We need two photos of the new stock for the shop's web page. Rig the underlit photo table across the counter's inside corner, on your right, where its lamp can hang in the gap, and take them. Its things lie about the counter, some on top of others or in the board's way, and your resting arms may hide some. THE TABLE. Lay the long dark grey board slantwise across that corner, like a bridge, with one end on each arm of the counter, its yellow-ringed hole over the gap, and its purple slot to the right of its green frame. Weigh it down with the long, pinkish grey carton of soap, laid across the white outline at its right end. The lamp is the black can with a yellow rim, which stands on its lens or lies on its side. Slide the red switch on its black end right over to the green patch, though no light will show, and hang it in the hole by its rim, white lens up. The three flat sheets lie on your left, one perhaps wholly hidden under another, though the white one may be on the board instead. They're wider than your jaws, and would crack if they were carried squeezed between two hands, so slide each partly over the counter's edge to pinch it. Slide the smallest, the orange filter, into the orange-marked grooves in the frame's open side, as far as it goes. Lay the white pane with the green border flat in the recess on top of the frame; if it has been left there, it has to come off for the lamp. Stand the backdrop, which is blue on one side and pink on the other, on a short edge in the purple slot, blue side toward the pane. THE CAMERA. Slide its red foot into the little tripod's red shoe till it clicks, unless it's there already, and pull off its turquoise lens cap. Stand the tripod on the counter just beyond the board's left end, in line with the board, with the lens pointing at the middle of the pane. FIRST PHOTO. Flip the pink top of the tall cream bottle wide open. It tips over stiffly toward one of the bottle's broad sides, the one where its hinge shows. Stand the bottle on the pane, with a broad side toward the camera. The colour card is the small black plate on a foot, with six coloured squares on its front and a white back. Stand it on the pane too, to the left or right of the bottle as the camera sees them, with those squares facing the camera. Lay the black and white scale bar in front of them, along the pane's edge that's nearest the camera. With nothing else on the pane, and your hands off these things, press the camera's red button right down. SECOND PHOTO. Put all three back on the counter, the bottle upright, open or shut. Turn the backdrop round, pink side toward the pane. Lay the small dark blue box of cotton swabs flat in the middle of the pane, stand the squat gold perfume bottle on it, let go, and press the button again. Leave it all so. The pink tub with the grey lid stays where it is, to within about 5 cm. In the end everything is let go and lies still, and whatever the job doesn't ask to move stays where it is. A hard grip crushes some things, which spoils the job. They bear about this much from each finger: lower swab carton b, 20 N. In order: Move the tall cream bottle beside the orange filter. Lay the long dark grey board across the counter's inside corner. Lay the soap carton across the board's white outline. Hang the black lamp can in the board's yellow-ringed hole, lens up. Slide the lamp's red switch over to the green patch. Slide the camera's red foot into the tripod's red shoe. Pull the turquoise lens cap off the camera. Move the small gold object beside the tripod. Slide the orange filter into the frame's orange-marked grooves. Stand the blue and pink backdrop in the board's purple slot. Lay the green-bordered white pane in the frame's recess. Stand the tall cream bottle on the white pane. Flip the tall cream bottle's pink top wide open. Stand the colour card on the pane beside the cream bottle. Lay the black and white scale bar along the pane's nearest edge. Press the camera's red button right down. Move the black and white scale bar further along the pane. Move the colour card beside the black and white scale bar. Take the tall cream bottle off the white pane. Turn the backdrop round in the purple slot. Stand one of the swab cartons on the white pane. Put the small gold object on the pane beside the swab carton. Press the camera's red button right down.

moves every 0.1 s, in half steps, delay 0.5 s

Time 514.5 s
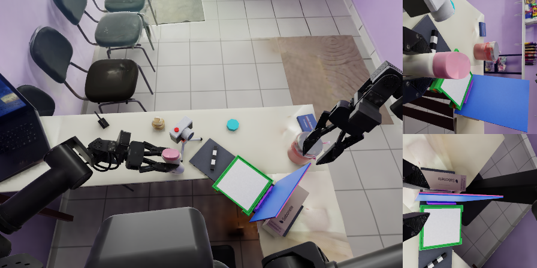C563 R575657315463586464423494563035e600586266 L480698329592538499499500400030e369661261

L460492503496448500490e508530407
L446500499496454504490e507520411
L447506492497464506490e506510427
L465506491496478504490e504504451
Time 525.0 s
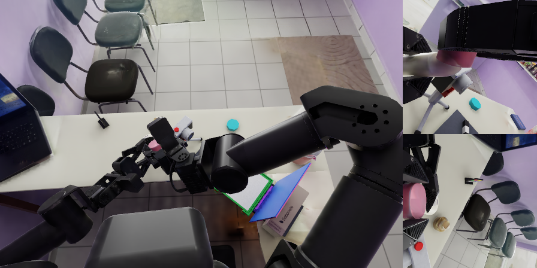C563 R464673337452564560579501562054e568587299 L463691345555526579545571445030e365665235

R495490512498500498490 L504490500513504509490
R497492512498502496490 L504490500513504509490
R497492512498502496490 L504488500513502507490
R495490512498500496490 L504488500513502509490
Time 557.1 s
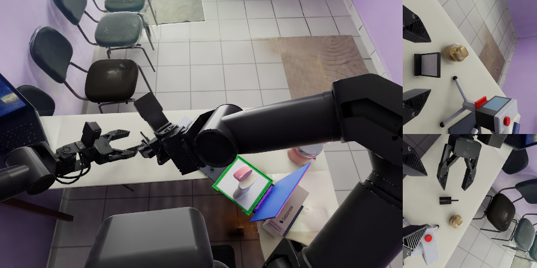C563 R466664335462580548579500562073e567574292 L437710355563558551564499423071e356624262

L465418469505498494500e501534420
L483440485506498496500e504528451
L494466501506498497500e502512482
L500488502
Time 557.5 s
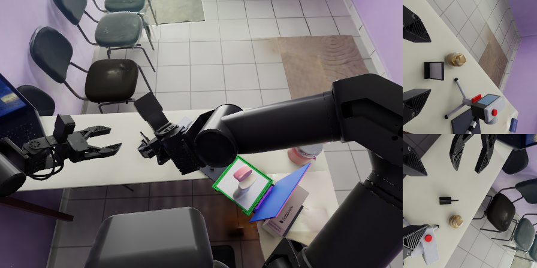C563 R466664335462580548579500562073e567574292 L424692349562561550563500422071e351622245

hold
hold
hold
R498504502e499506506
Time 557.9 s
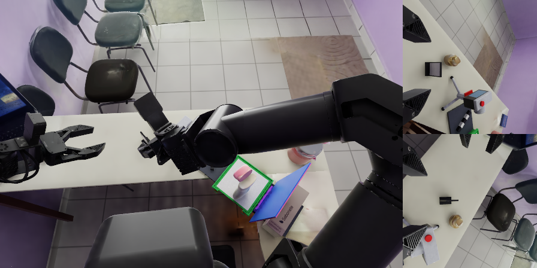C563 R466664335462580548579500562073e567574292 L418679343563558552564499423071e350627231

R491518507502498500500e498526520
R481536516502494502500e499554538
R476554520500494504500e502578548
R478564524500496504500e502596550
R482570522e502602544
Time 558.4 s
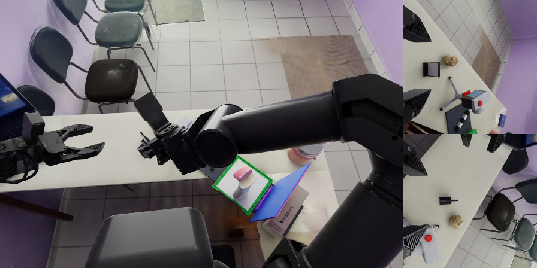C563 R466664335462580548579500562073e567575293 L418678343563558552564500423071e351627230

R486570519498502504500e503598534
R489558515e502580522
R497540506e503552512
R498516504e502522504
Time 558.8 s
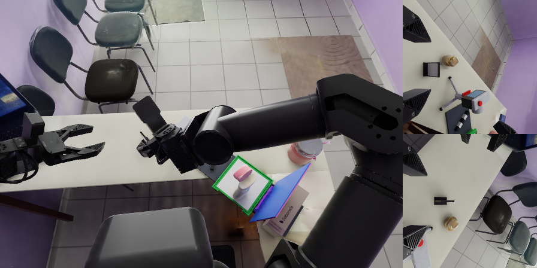C563 R462671339460577549576499565073e567586299 L418678343563557552564500423071e351627230

R500504502
hold
hold
hold
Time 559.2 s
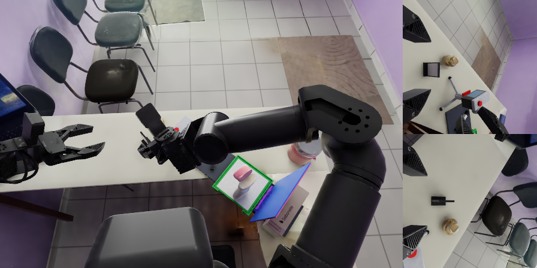C563 R460682343458576549576500565073e567602305 L418678343563557552564500423071e351627230

R489526515502500500461
R478550526502500500461
R474566522498500500469
R474566524498500500486
R474566526498500500495
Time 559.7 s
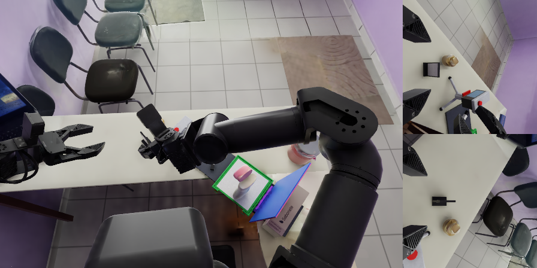C563 R460684343458577549576501564073e567605306 L418678343563557552564500423071e351627230

R476564524
R474564526
R472564528
R474558526
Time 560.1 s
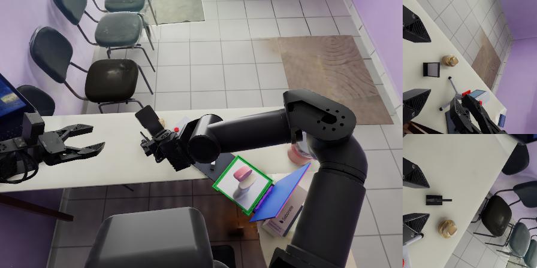C563 R456692349458576550577500564037e562610308 L418678343563557552564500423071e351627230

R476552524
R476546524
R483530513500498498500
R487526513
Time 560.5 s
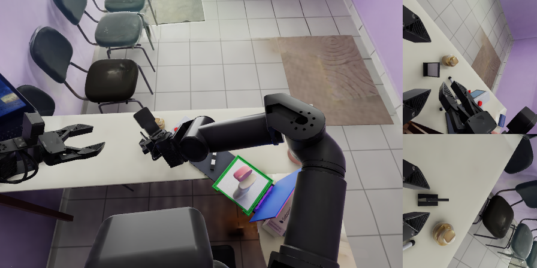C563 R451704355458576550576500564035e554617311 L418678343563557552564500423071e351627230

R485528515e484534497
R487528511e490538497
R490514501498500502466
R492504497498500502466
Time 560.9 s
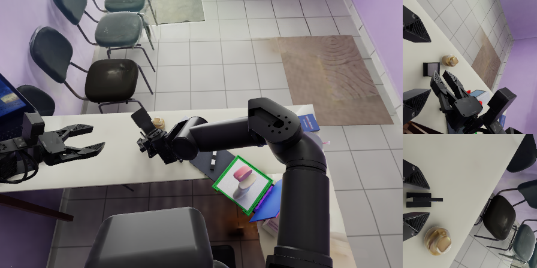C563 R446713360458576550576500564035e547623312 L418678343563557552564500423071e351627230

R496500496500500500476
R498500498500500500494
R496500496500498500495
R496500496500498500495
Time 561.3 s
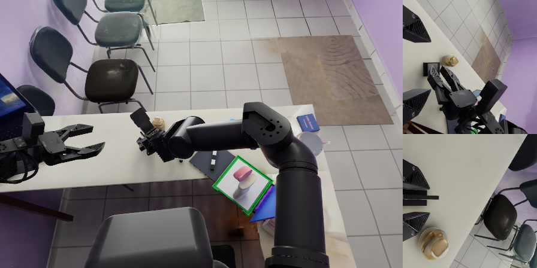C563 R444718363458576550576499565030e544627312 L418678343563557552564500423071e351627230

R498500498500500500495
R498474498
R498450498
R498456504
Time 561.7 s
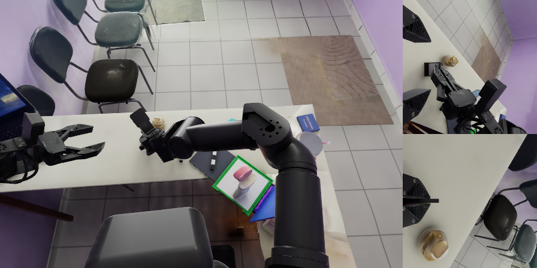C563 R444718363458576550576500565006e544628312 L418678343563557552564500423071e351627230

R503482508
R504498502
hold
hold
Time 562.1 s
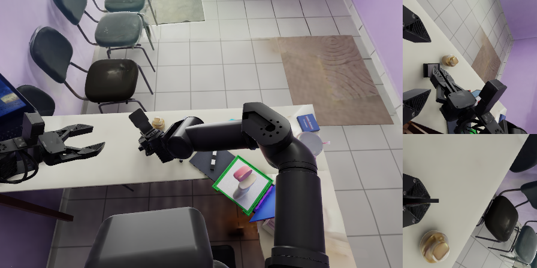C563 R444716362458577549576500565006e544627312 L418678343563557552564500423071e351627230

hold
hold
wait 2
R515454509500496500495
R527408514500490500495
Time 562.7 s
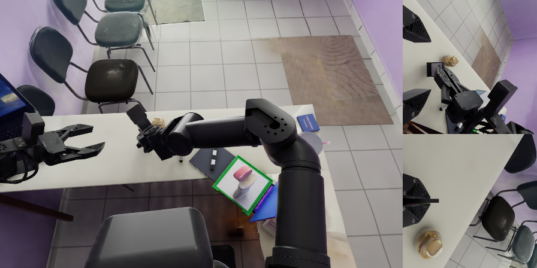C563 R443712363458576549576500565006e545624312 L418678343563557552564500423071e351627230

R531374530502490502495
R530374526502490502495
R530376526504490502495
R530378526504490502495
R536386521502486502495
R542392521502486502495
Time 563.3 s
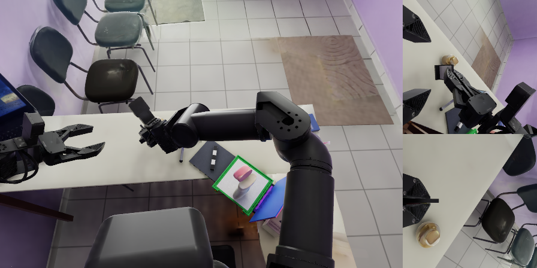C563 R448702363456577546573500568006e550617311 L418678343563557552564500423071e351627230

R556416521504482502495
R563436513504476502495
R575466504502474500495
R574484498502472500495
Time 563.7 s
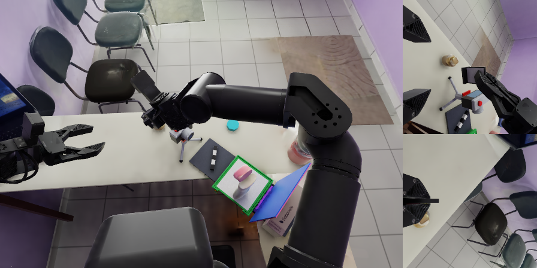C563 R454679366452577542566501575006e558603308 L418678343563557552564500423071e351627230

R562498497500480500495
R560500497500478500495
R564500493500472500495
R562500497500478500495
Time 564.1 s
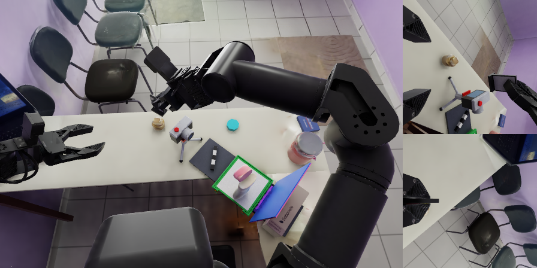C563 R465664368445576534553500585006e567595303 L418678343563557552564500423071e351627230

R562500495500478500495
R568500492500472500495
R562500497500478500495
R562500495500478500495
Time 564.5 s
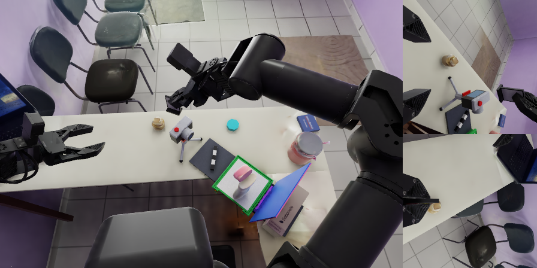C563 R479663367439576523535500594006e577595298 L418678343563557552564500423071e351627230

R565500486500472500495
R559502491500480500495
R557502483500478500495
R562502471500472500495
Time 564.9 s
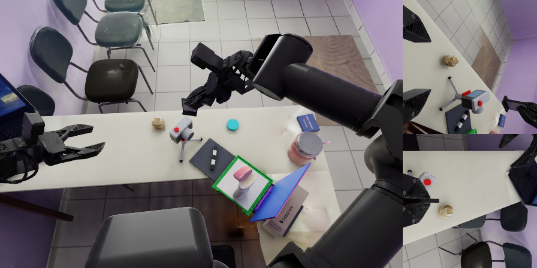C563 R491663365436576510516500599006e584596293 L418678343563557552564500423071e351627230

R556504479500478500495
R552506474498478500495
R555504463498474500495
R554506469500478500495
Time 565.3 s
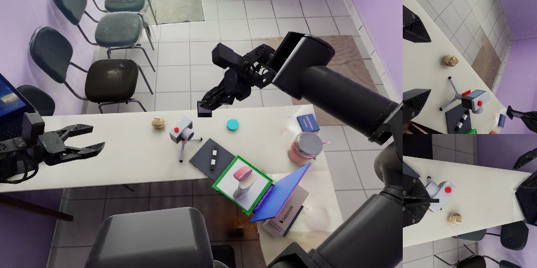C563 R503662362436576498498500600006e588598290 L418678343563557552564500423071e351627230

R551504468500476500495
R557504461500472500495
R551506468500478500495
R551508466500478500495
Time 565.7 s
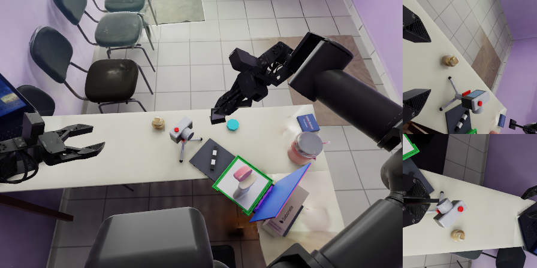C563 R514662355437576485478500598006e592601287 L418678343563557552564500423071e351627230

R555508459500472500495
R549508468498478500495
R543524468498480500495
R545536460500478500495
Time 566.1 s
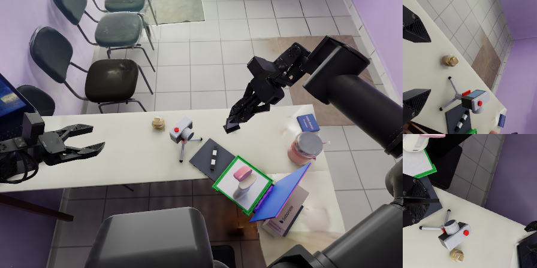C563 R525662347441576474460500591006e595603285 L418678343563557552564500423071e351627230

R535534467500484498495
R526542472498488498495
R520556470498488500495
R521566466498488500495e500510502
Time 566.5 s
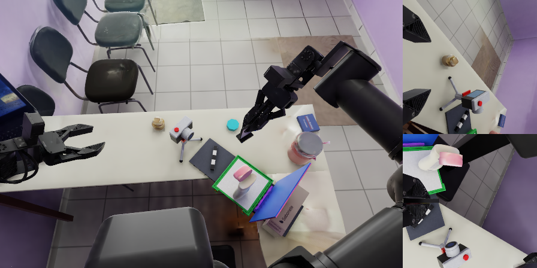C563 R535663339446576464444500583006e597606283 L418678343563557552564500423071e351627230

R517568468498490500495e498508502
R516568473498492498495
R514568473500492498495
R510550477498494498495
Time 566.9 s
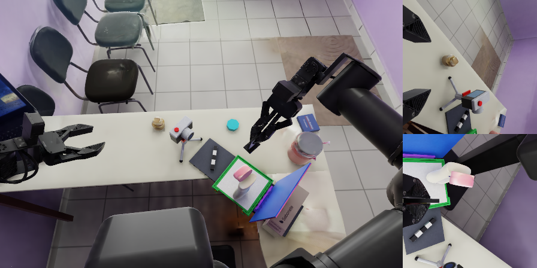C563 R541670333451576458434499575006e598609282 L418678343563557552564500423071e351627230

R508550477498494498495
R510560477500492500495
R510562473498492500495
R508552477498494498495
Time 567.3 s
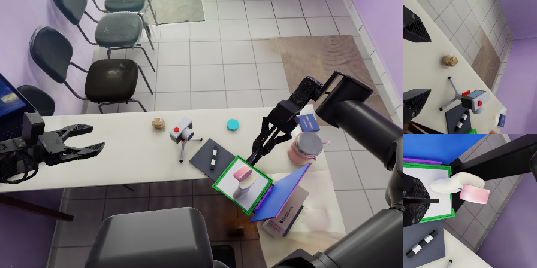C563 R544684327454576455429499571006e598612283 L418678343563557552564500423071e351627230

R505530486e493502509
R503524492e491500511
R504526498
R504526496
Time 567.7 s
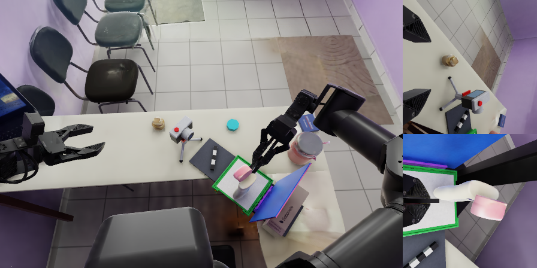C563 R546694322456576453426499567006e598616284 L418678343563557552564500423071e351627230

R501524494
R502520496
R502516496500496500495
R502512496
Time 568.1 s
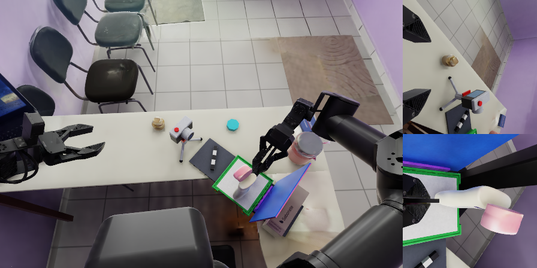C563 R547701320457576451425500566006e597618285 L418678343563557552564500423071e351627230

R500512498
R500512500
R500514500
R500510500
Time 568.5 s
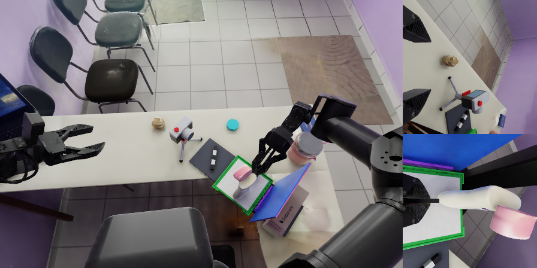C563 R547705320457576451425500566006e596619286 L418678343563557552564500423071e351627230

R500506500
hold
hold
hold
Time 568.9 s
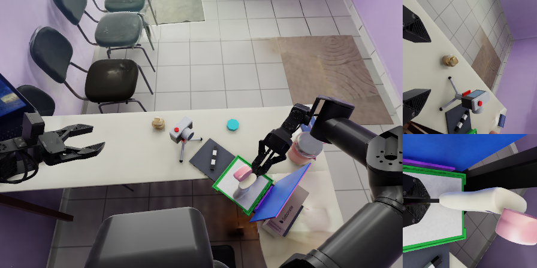C563 R547707319458576451424500565006e595620287 L418678343563557552564500423071e351627230

R500502500500500500529
R500500500500500500529
R500500500500500500524
R500500500500500500510
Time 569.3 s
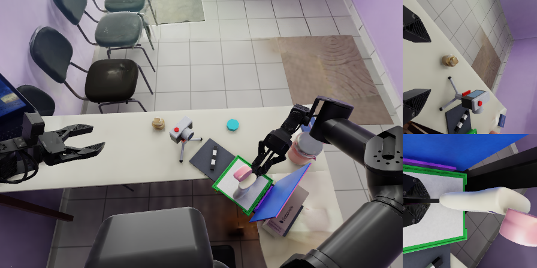C563 R547708319458576451424500565006e595621287 L418678343563557552564500423071e351627230

hold
hold
hold
hold
R511480513
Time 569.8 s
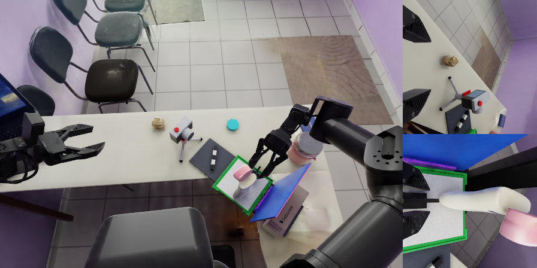C563 R547708319458576451424500565032e595621287 L418678343563557552564500423071e351627230

R522458526
R527448536
R527446538
R514438525
R503430510
R498452504e505466494
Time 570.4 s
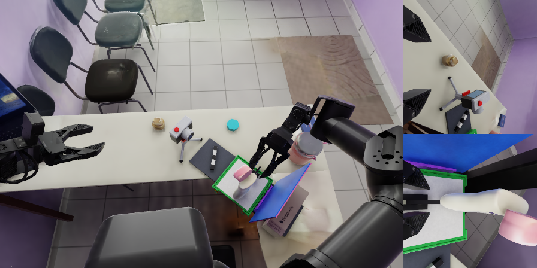C563 R549705320458576450424500565033e595621287 L418678343563557552564500423071e351627230

R500482504e498482502
hold
hold
hold
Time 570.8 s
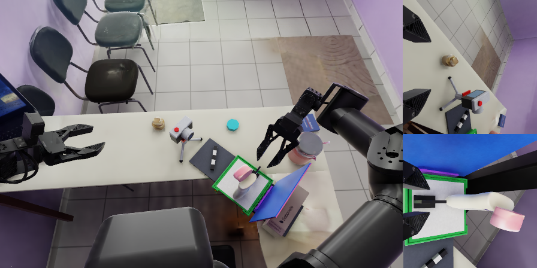C563 R553694326458576450424501565033e594618288 L418678343563557552564500423071e351627230

hold
R493504507502496496500e491500509
R474516522507482489500e470502531
R441528543517468485500e442508555
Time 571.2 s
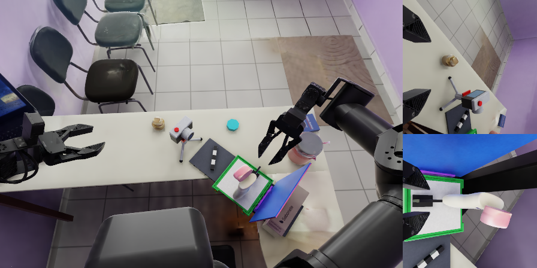C563 R553690326458576451424500565033e594614288 L418678343563557552564500423071e351627230

R409540558523458484500e420516569
R381546560525452488500e402526573
R362548554525452492500e393534565
R359544540524458496500e400534551
R376534525518468500500e417530535
R419520511510480503500e447522519
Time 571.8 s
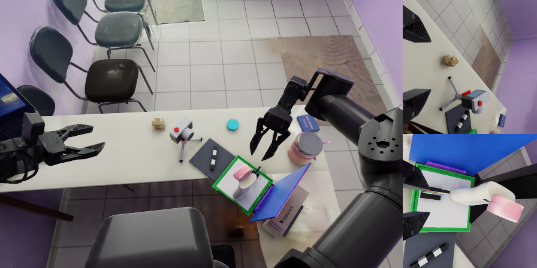C563 R546694332474584452415503552033e587615294 L418678343563557552564500423071e351627230

R466510503502494502500e479512508
R494504501
hold
hold
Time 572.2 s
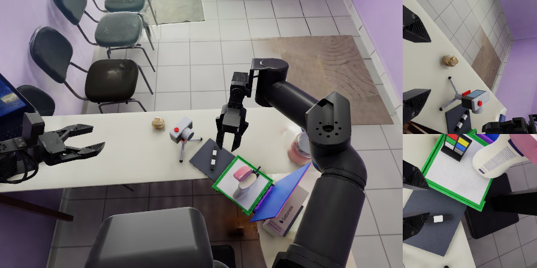C563 R521703343494593463403502522033e568621306 L418678343563557552564500423071e351627230

hold
hold
hold
hold
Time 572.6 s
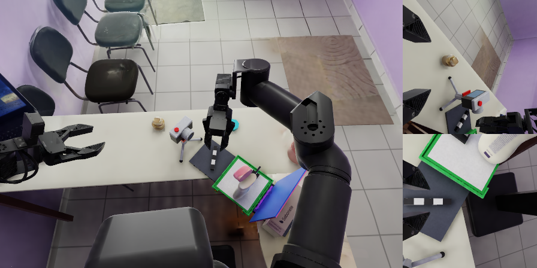C563 R513705344495594466401501517033e562623309 L418678343563557552564500423071e351627230

R498530500500500500506
R498560500500500500506
R500566496500498500505
R499562494
R499558494
R499536494
R499530494
R498532496
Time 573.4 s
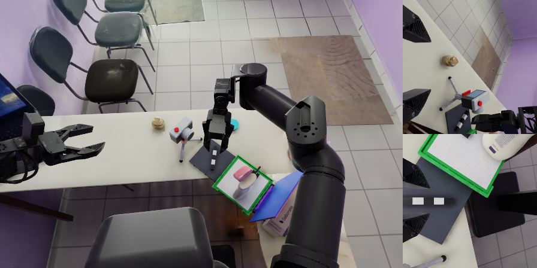C563 R513712344495594466401501517038e559627309 L418678343563557552564500423071e351627230

R497530494
R500514496500500500461
R500504500500500500461
R502500500500500500471
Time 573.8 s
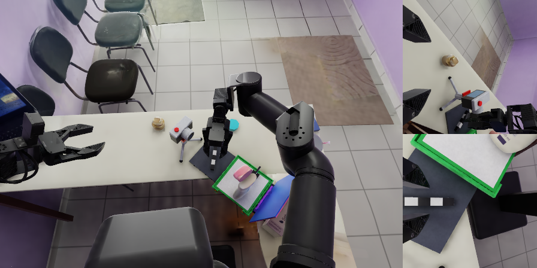C563 R513722343495594466401501517039e556633309 L418678343563557552564500423071e351627230

R502500500500500500488
R500500500500500500487
R500500500500500500487
R500476500
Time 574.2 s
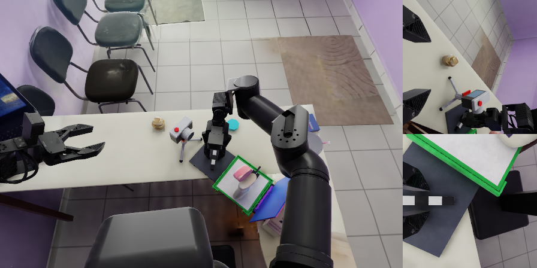C563 R513726343495594466401501517022e554635309 L418678343563557552564500423071e351627230

R500450500
R502462504
R502486504
hold
hold
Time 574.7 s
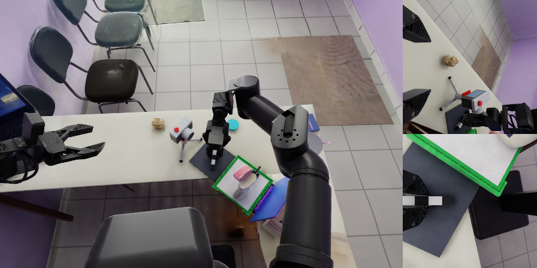C563 R513726342495594466401501517014e555635309 L418678343563557552564500423071e351627230

hold
hold
hold
hold
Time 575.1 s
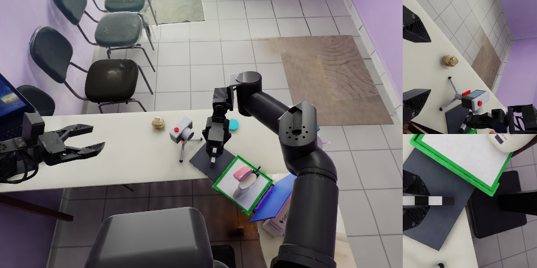C563 R513720343494594466401500517014e559630308 L418678343563557552564500423071e351627230

hold
R515464483500514500490
R527428466500528500490
R537436459502534502490
R532464455502534502490
R536488449500534500490
R534496451500534502490
R530508455500530502490
R527512464500524500490
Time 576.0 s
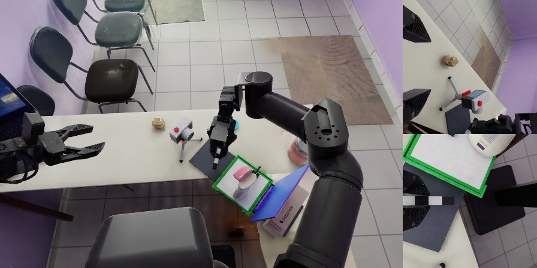C563 R516712338490594467405501531014e571624304 L418678343563557552564500423071e351627230

R520512470500520500490
R511516485500512500490
R505520494
R500520498
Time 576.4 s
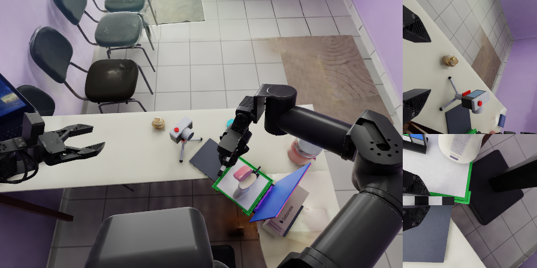C563 R523710329481594471416500554014e589618293 L418678343563557552564500423071e351627230

R500518498
R500516498
R500514498500502500490
R500512498
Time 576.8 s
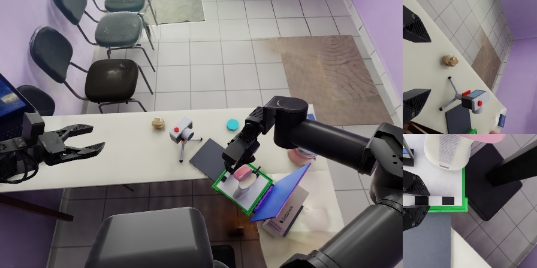C563 R527713324478594473423500564014e596618286 L418678343563557552564500423071e351627230

R500512500
R500514500
R500510500
R498504498
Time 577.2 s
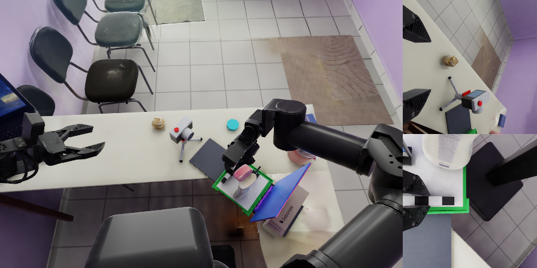C563 R527716324478594474424500565014e595619287 L418678343563557552564500423071e351627230

hold
hold
hold
hold
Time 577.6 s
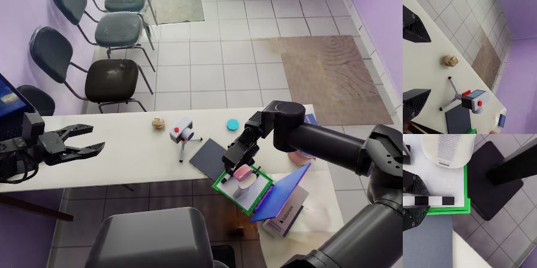C563 R527718324478594474424500565014e595620287 L418678343563557552564500423071e351627230

R498502500500498500527
R500502500500498500527
R500502500500500500523
R500500500500500500510
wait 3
